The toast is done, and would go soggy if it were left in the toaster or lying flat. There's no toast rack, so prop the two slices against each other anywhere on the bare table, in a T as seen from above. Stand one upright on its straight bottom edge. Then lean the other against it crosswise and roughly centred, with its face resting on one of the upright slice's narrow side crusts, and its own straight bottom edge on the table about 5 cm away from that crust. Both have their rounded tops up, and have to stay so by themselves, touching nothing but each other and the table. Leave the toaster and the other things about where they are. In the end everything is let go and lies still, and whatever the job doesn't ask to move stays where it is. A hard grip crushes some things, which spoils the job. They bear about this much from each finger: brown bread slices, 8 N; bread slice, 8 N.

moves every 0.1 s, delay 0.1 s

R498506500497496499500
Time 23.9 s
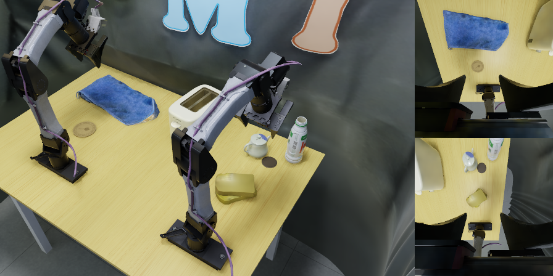C543 R542688453530586541581500442087 L396690553530588537582496443087

R497513500494492499500
R495522500489484496500
R494525502486476493500
R493529502483468490500
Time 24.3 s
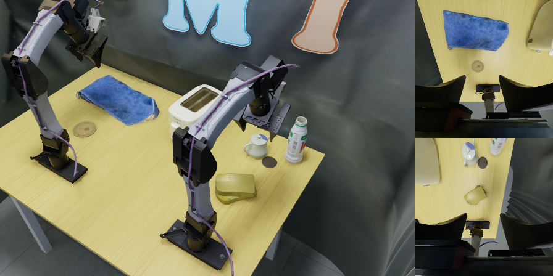C543 R540694453525590535588495453087 L396690553530588537582496443087

R493530501481463487500
R493532500481460486500
R493530499481459485500
R494528498482459485500
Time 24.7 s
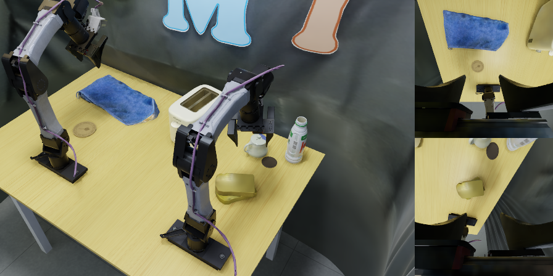C543 R537706455520595526598482487087 L396690553530588537582496443087

R495527499482458485500
R496528499482458485500
R496528500482458485500
R496527501481458485500
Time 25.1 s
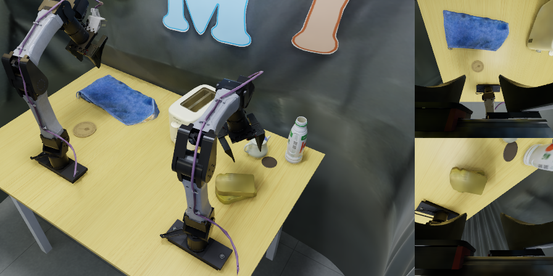C543 R533720455522597513588474540087 L396690553530588537582496443087

R497526502481459485500
R497525502481459485500
R497526501480459486500
R496526501479459486500
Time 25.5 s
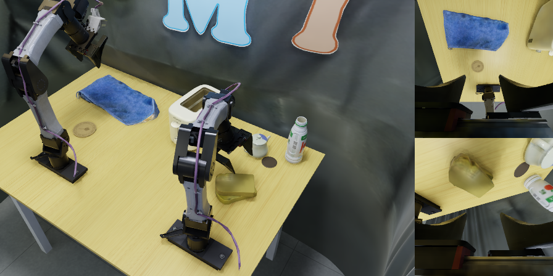C543 R530731456530595505559478577087 L396690553530588537582496443087

R496526502478459486500
R496526503479461487500
R497526502479464488500
R500526501485475491500
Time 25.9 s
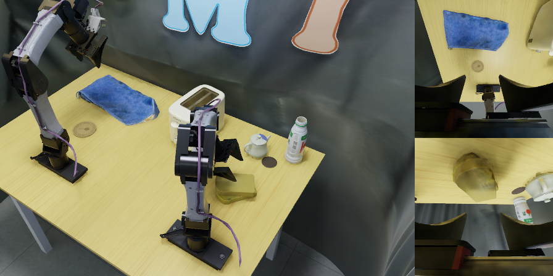C543 R527741456539592499521491597087 L396690553530588537582496443087

R502527501490485494500
R503517500494492496500
R501508499496495497500
R501501501499497498500
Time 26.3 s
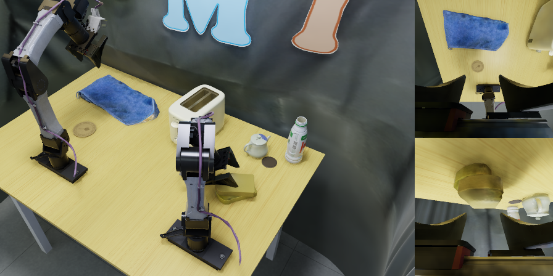C543 R527747456543590497510499599087 L396690553530588537582497443087

hold
hold
hold
hold
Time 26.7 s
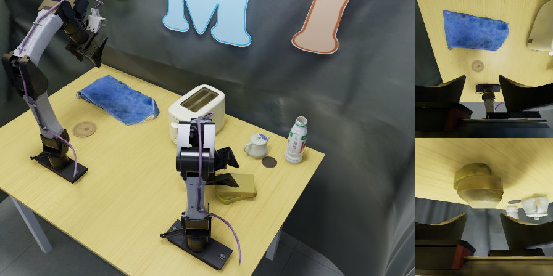C543 R528747456544590497509499600087 L396690553530588537582497443087

hold
R500503500
R500506500500501500500
R500507499499502500500
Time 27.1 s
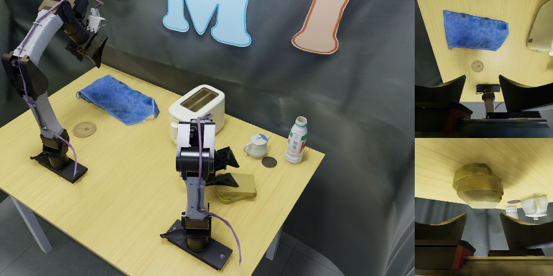C543 R528748456544590498508498600087 L396690553530588537582497443087

R500509499
R500509499500503500500
R500508499
R500508498
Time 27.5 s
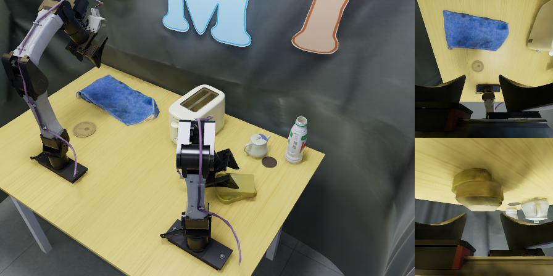C543 R528750457544590497508500600087 L396690553530588537582497443087

R500509498
R500508498
R500508498
R500509498
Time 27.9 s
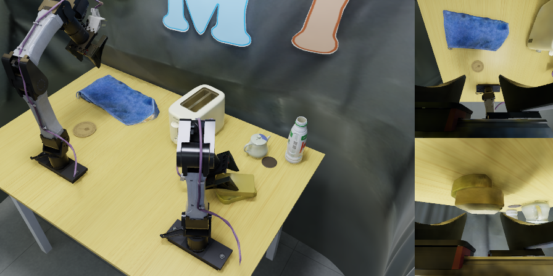C543 R528753457544590497508500600087 L396690553530588537582497443087

R500509498
R500506498
R499503498
R499502499501503501500
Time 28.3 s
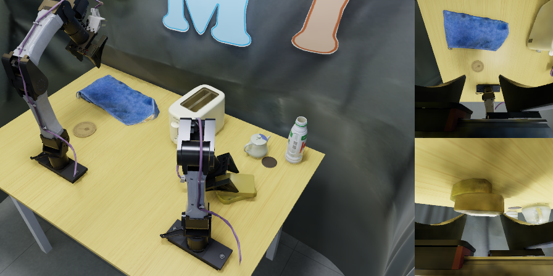C543 R528755456545589496508500600087 L396690553530588537582497443087

R499501499501503501500
hold
hold
R499501499501502501495
R499501499500502501495
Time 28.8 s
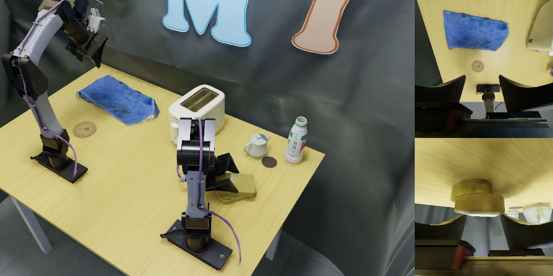C543 R528755456545589496510499600085 L396690553530588537582497443087

R499501500500501501495
R500501501500500501495
R500500501501500501495
R499500501500500501495
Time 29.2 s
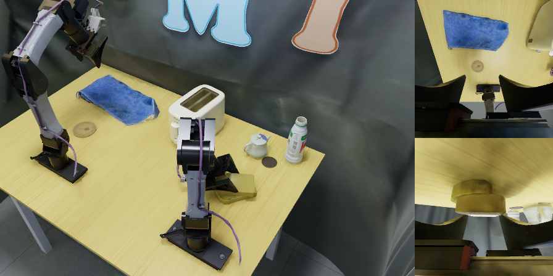C543 R528755456545589496511499599079 L396690553530588537582497443087

R499500501500500500495
R500500501500500500495
R500500501501500500495
hold
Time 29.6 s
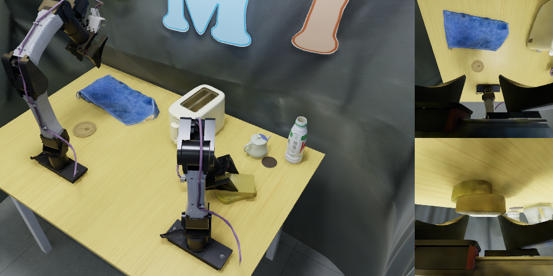C543 R528755456544590496511499599075 L396690553530588537582497443087

hold
R500499500500500500508
R500487505502500500500
R501474511504500500500
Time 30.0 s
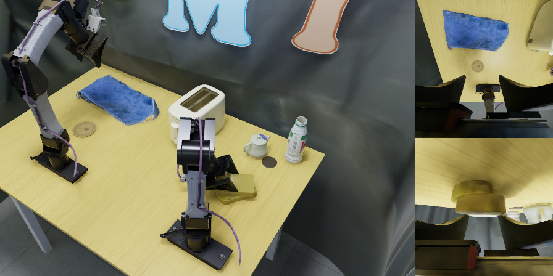C543 R528755456544590496511500599075 L396690553530588537582497443087

R494467514510504502500
R488464516518508504500
R476466513525514509500
R467469510530520513500
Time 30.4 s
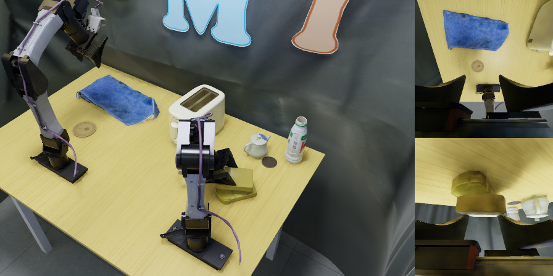C543 R525747458540592502517490598075 L396690553530588537582497443087

R459472508533524518500
R454475506534527521500
R451479505533528523500
R450482503531529525500
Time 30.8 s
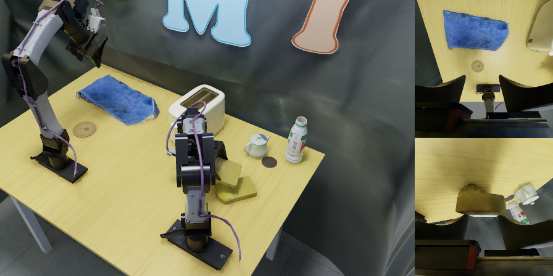C543 R511740461527593526541465584075 L396690553530588537582497443087

R450489503530530527500
R450496501529530528500
R452502501528530528500
R454503503527530528500
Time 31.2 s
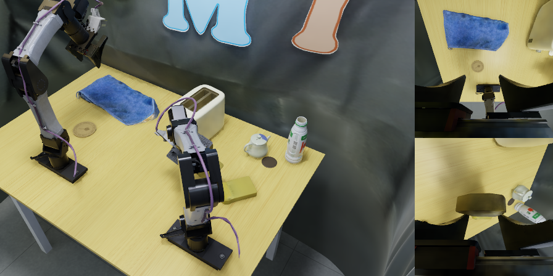C543 R494737464513584553569454556075 L396690553530588537582497443087

R459505504527530529500
R464506506527531529500
R470507505526531529500
R473507505525530530500
